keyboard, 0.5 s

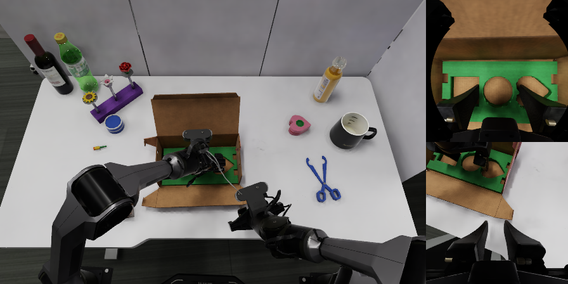R 98 793 200, -18 86 47, 94 1 35, 31. L -35 837 348, 0 95 32, 100 0 3, 82. Camera 853, 0 89 45, 100 0 0

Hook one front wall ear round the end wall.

R> a1 L> x6
